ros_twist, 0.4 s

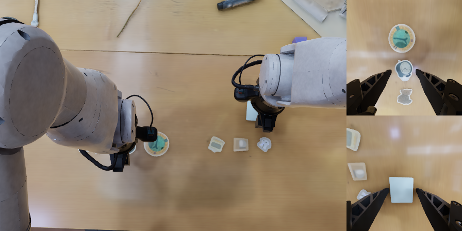R 360 -220 12, -1 -1 -100, 100 -8 -1, 65. L 273 121 29, -3 0 -100, -100 1 3, 59. Camera 149 0 858, 23 0 -97, 0 -100 0

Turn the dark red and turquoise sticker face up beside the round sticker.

right_twist: {linear: {x: 0.000, y: 0.000, z: -0.002}, angular: {x: 0.00, y: 0.00, z: 0.00}}
right_gripper: {position: 0.064}
left_twist: {linear: {x: 0.002, y: 0.001, z: 0.010}, angular: {x: 0.00, y: 0.00, z: 0.00}}
left_gripper: {position: 0.060}
